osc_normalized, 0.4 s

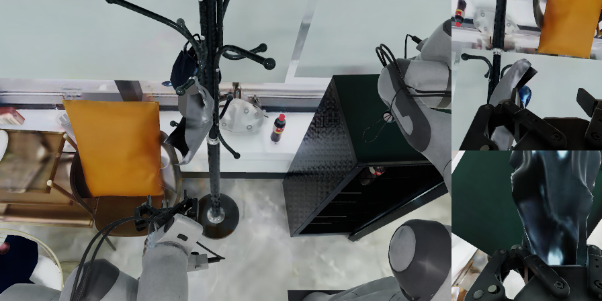R 551 -578 1188, 13 -22 -97, -81 -58 2, 66. L 276 112 1186, 83 12 -54, -15 99 0, 88. Camera 7 -22 1924, 48 -2 -88, 0 -100 2

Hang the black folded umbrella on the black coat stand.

[-0.224, 0.255, 0.056, 0.042, 0.078, -0.211, 0.37, 0.000, 0.000, 0.000, 0.000, 0.000, 0.000, -1.00]
